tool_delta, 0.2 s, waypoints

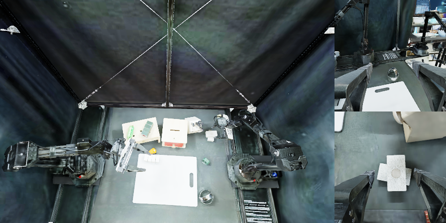R 310 1049 383, -63 77 -5, -5 2 100, 60. L -77 805 155, 95 -5 -30, -30 -6 -95, 61. Camera 1128, 2 89 45, 100 -2 0

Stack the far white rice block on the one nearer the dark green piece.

R519503479498501497501 L500500500500500500500
